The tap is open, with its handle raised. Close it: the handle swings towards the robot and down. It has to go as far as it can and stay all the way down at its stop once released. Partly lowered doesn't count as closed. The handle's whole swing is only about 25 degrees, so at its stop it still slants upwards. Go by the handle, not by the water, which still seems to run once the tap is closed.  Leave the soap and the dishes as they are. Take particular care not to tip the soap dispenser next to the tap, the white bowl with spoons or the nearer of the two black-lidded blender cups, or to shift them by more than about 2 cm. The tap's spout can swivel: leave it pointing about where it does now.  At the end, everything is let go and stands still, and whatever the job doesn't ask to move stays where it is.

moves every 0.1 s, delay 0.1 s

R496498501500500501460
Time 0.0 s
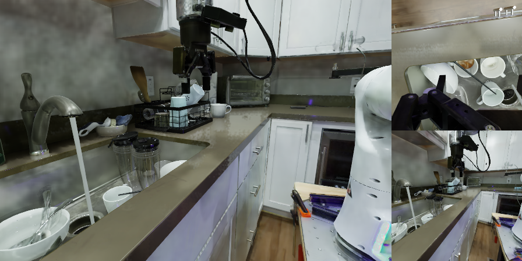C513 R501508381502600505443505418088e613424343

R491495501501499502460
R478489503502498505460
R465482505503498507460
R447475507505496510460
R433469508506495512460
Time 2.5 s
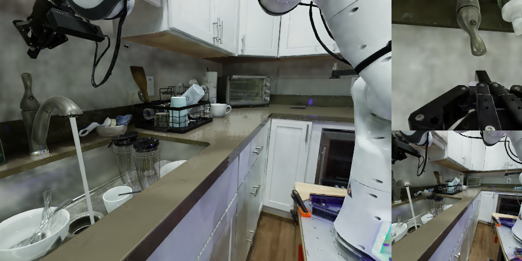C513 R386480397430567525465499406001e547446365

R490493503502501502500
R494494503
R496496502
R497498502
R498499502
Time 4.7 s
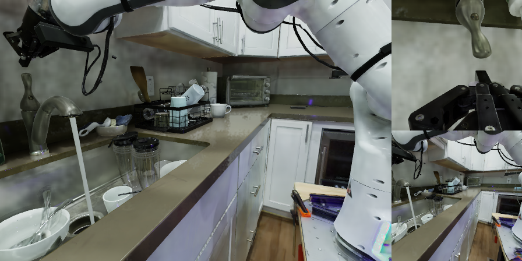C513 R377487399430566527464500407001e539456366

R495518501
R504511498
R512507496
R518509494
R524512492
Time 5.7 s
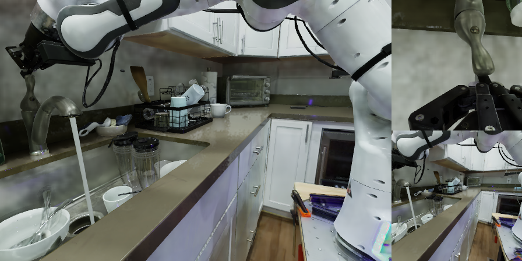C513 R378494398427563528464500407001e539454366

R520520494
R518517495
R515514496
R514512496
R513510496
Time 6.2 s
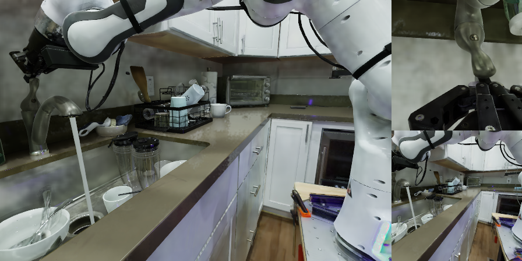C513 R380497398428564528464500407001e541452365

R513509496
R512509497
R511509497
R508510498
R505509499
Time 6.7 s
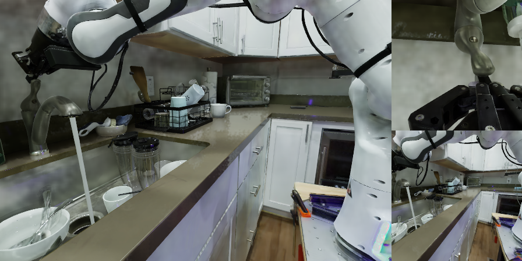C513 R382497397428564527465500406001e543450365

R502507500
R502508500
R502508500
R502508500
R502508500
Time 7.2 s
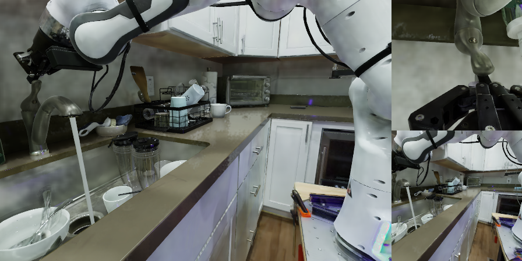C513 R383497397427563527465500406001e544449365

R502508500
R502508500
R502508500
R502508500
R502508500
R501496501500500498540
R500484501500500498540
R506470499500500498540
R511456495500499499540
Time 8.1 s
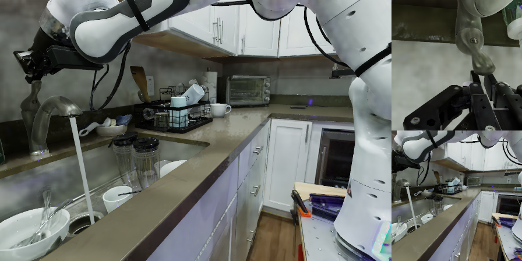C513 R384497397428564527464500407018e545448365

R521451490500499500540
R530454485499498499540
R536464483499498499540
R538473483498498498537
R532482485498498498528
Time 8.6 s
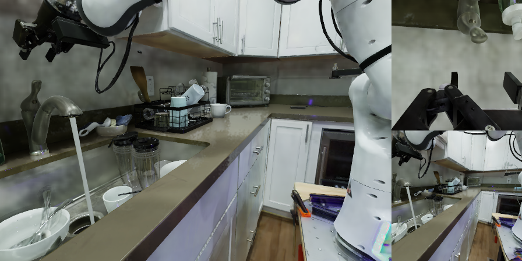C513 R390483394428563529464501407061e552441362

R525487488498499499518
R514491492498499499509
R505493494
R498493496
R494493497
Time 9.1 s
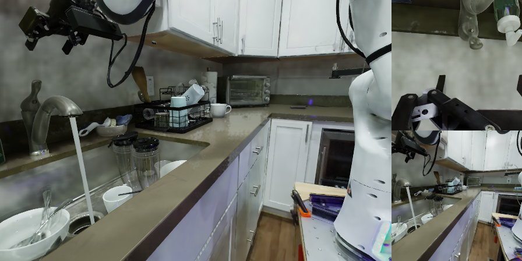C513 R401480391429565528464502407089e562434360

R493492498
R492491498
R492491499
R492492500
R493494501
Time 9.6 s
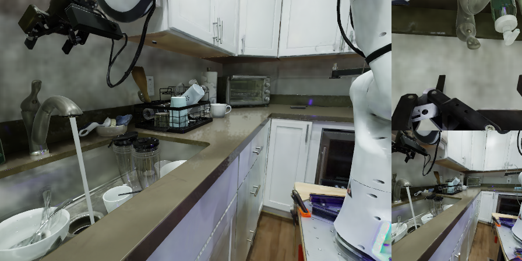C513 R401479390429565527464499407089e562434360

R494498501
R495501501
R495503501
R496504501
R497503500
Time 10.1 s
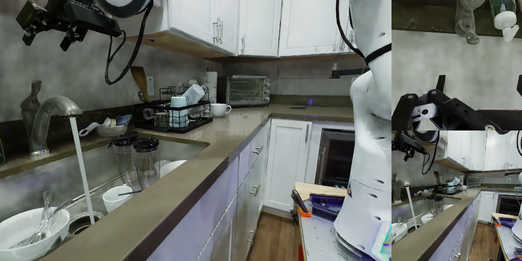C513 R400478390429565527465500406089e562434360

hold
hold
R501498499
hold
hold
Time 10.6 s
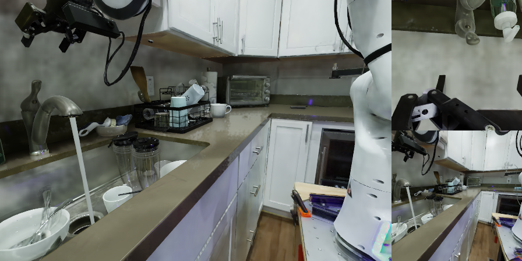C513 R399478390429565527465500406089e561435360

hold
hold
hold
hold
hold
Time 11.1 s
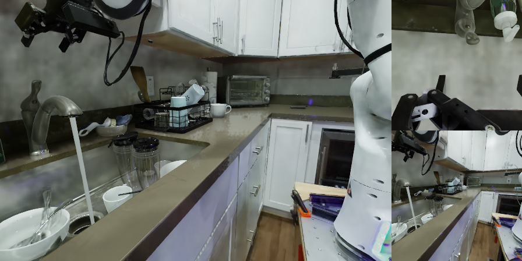C513 R399478390429565527465500406089e561435360

hold
hold
hold
hold
hold
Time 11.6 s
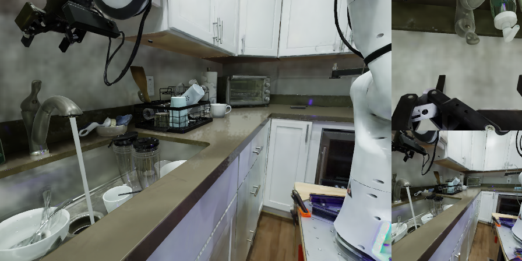C513 R399478390429565527465500406089e561435360

hold
hold
hold
hold
hold
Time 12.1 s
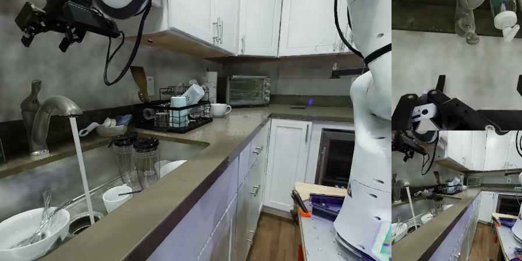C513 R399478390429565527465500406089e561435360

done
